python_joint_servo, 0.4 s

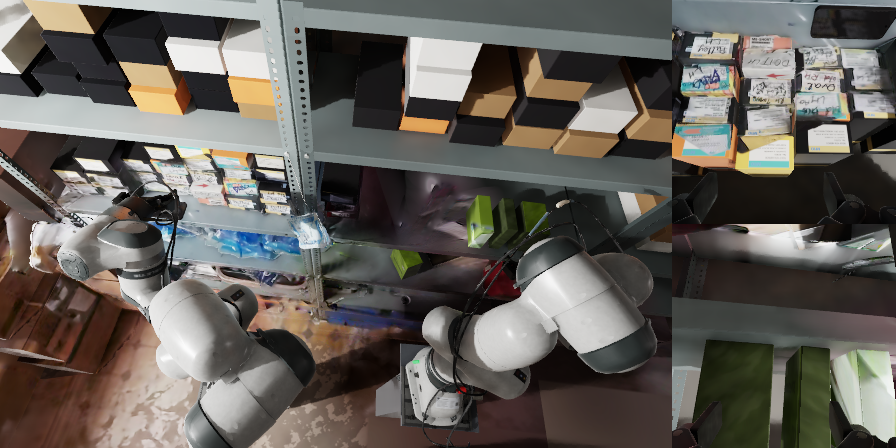R joints -34 -4 -26 -161 101 124 21, 361 -567 447, 90 11 -43, -13 99 -3, 89. L joints 50 -58 -1 -168 -67 134 -92, 348 522 685, 85 0 -52, 0 100 0, 89. Camera -181 19 1520, 49 2 -87, 7 -100 2
right.servo_j([-0.599, -0.066, -0.447, -2.815, 1.765, 2.156, 0.368])
right.gripper.move(0.089)
left.servo_j([0.874, -1.004, -0.022, -2.929, -1.164, 2.345, -1.609])
left.gripper.move(0.089)

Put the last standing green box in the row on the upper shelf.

right.servo_j([-0.612, 0.114, -0.453, -2.807, 1.733, 2.031, 0.159])
